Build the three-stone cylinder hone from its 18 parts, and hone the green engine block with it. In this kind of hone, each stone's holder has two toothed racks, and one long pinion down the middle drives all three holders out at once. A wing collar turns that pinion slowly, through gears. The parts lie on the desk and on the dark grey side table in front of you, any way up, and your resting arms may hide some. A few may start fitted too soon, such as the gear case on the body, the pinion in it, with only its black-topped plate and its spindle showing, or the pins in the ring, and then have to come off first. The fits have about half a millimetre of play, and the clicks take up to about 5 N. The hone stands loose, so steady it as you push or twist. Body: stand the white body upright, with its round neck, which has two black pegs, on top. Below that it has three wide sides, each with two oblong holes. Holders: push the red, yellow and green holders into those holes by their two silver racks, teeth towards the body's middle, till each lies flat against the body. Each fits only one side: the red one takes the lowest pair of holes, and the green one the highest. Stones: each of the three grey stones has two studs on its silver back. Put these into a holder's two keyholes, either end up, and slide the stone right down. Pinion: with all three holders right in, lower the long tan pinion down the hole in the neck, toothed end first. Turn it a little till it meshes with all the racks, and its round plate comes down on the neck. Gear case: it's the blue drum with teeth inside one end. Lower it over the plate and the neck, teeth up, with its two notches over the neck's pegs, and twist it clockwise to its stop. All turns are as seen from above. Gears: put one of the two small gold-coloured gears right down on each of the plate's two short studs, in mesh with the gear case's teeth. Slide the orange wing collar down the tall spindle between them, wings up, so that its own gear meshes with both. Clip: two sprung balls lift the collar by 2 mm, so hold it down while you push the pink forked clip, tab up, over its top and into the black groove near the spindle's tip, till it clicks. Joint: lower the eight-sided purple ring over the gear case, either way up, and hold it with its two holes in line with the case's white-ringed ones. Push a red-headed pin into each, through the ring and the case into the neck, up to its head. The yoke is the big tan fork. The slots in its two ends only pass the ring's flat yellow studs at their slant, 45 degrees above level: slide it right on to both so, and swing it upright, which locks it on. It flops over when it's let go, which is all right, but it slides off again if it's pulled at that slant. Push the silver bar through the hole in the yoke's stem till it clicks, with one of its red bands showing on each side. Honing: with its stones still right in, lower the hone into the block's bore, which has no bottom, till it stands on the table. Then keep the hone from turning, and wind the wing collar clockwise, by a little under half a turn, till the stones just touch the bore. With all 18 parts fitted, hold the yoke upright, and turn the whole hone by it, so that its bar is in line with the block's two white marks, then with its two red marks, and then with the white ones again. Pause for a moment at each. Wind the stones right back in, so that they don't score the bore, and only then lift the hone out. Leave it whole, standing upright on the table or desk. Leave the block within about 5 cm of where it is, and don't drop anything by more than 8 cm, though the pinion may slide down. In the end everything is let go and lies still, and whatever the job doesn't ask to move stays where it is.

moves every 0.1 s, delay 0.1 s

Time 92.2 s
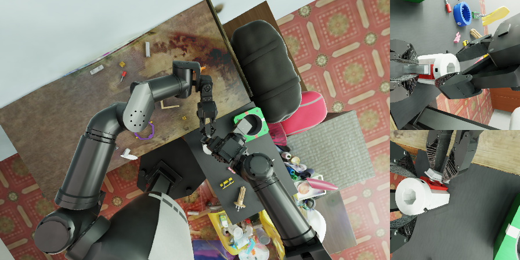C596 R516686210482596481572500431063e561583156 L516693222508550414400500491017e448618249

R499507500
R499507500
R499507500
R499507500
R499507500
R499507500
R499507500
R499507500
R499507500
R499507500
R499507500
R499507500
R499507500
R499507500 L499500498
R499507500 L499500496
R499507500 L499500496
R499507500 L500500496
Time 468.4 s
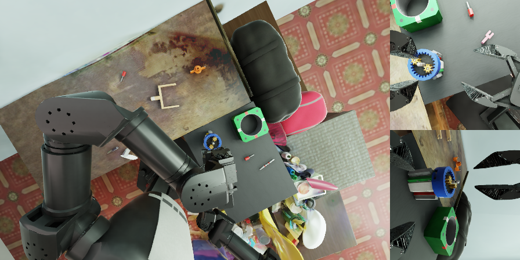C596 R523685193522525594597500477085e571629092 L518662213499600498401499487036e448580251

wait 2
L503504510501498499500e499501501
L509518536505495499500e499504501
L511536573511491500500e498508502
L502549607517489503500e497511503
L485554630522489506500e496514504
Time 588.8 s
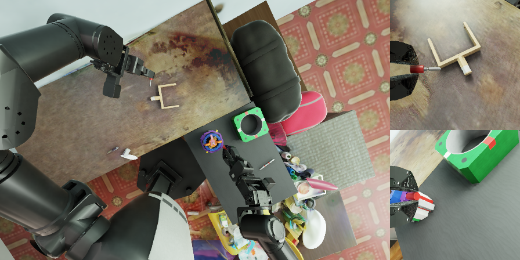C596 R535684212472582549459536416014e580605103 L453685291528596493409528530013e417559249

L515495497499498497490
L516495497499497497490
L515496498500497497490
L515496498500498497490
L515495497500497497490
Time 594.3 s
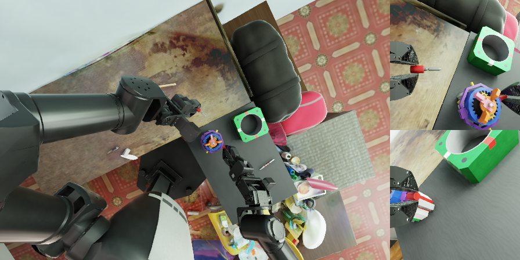C596 R535684212472582549459536416014e580605103 L503672255547588500441532426013e427543237

L496505488497497502490
L495506486496497503490
L495507486496497503490
L495507486496497503490
L495507486496497503490
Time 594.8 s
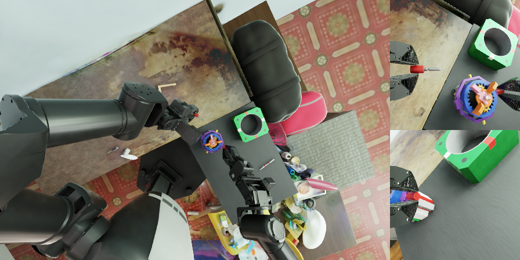C596 R535684212472582549459536416014e580605103 L501675249543590498444525421013e429542237

L496506488496497502490
L496506488497497502490
L495507487497497503490
L495508486496498503490
L494508486496498503490
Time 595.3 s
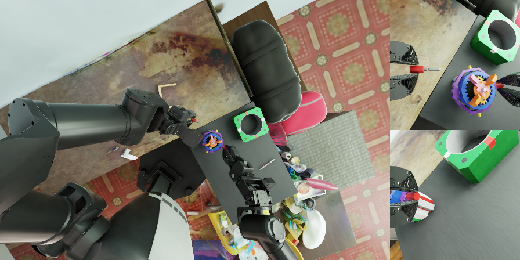C596 R535684212472582549459536416014e580605103 L498678243540592495448518416013e431543236

L494508486496497503490
L495507487497498503490
L496506489497498503490
L497505491497498502490
L497505491498499502490e499504504
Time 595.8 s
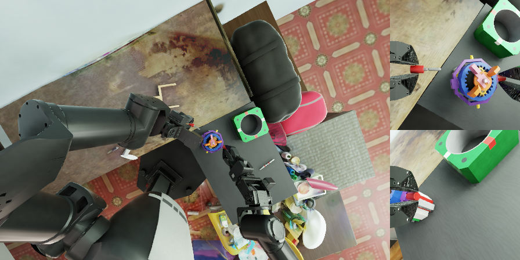C596 R535684212472582549459536416014e580605103 L496681238536593492452511413013e433543237

L497505491498499502490
L499503491497499501490
L499503492
L499504492498498501490
L499504493
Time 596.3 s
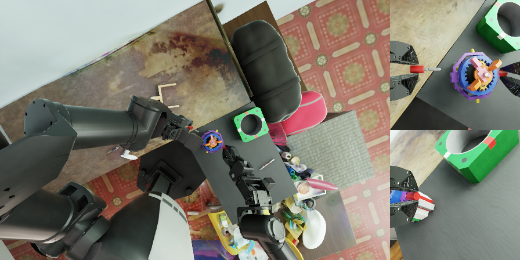C596 R535684212472582549459536416014e580605103 L494683234533594490454507412013e433545238

L498503494499499501490
L498503495
L499502495498500501490
L499502495
L500502496499499501490
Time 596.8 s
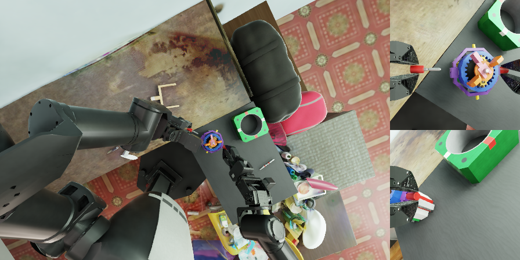C596 R535684212472582549459536416014e580605103 L493684232532594488455504411013e434545238

L500502497
L500502496
L499502496
L499502496499500501490e497503504
L500501497e497503504
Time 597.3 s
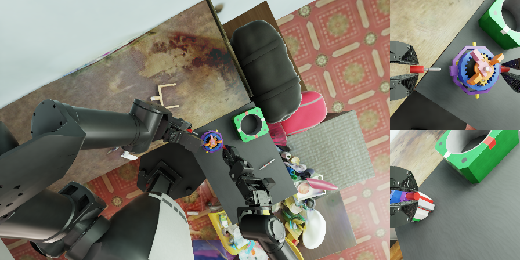C596 R535684212472582549459536416014e580605103 L493685231531594488456503410013e435546238

L503500497
L503500498
L503500498
L503500498
L503500498
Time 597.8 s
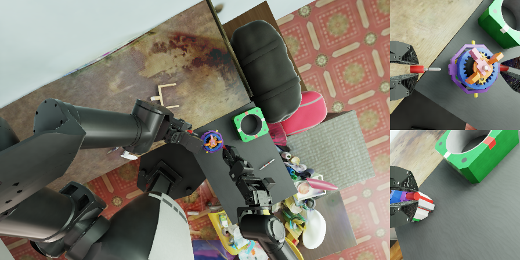C596 R535684212472582549459536416014e580605103 L494685230531594487456503410013e434546239

L503501499
L502501499
hold
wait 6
L502501499499499501490
L504501498
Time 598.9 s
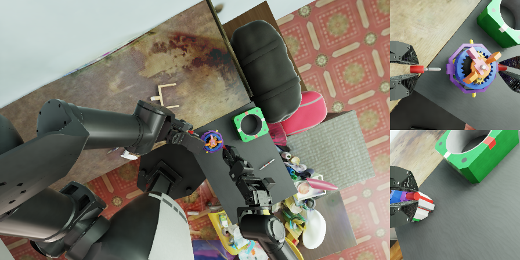C596 R535684212472582549459536416014e580605103 L494685229531594487456502410013e435547239

L504501497499499501490
L503502496
L502501497
L502500498
L502500499500499500490e497503504
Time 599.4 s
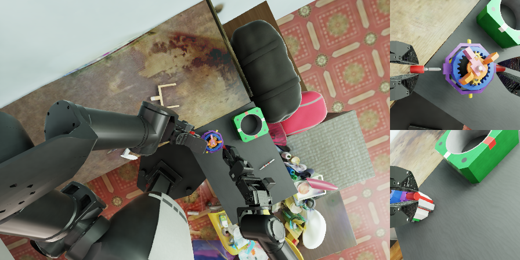C596 R535684212472582549459536416014e580605103 L496686228530595487457501410013e437547239

L503500499e497504504
L504500498
L503500499
L502500499
L502500499
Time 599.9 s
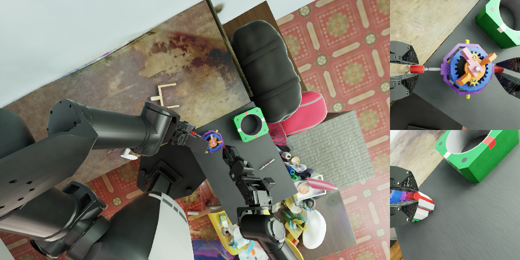C596 R535684212472582549459536416014e580605103 L497686228530595487458501409014e437548240

L502500499
L503500499
L503500499
L502499499
L502499499e497503503
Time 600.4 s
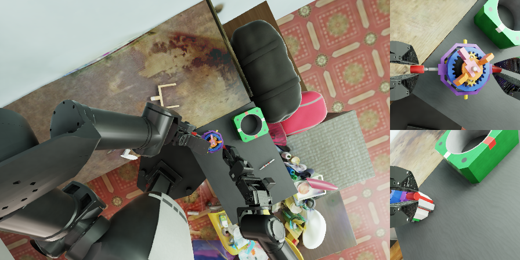C596 R535684212472582549459536416014e580605103 L498686227530595487458501409014e438548240

L503500499e497504504
L504500498
L502499499
L501499499
hold
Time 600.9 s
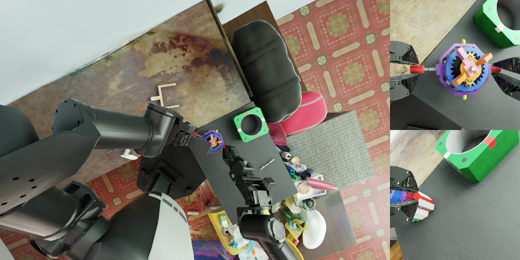C596 R535684212472582549459536416014e580605103 L499686227530595487458501409014e438549240

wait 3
L502498499
L502498499500500501490
L503498499
L506498499501501499490
L507498498
L507499497
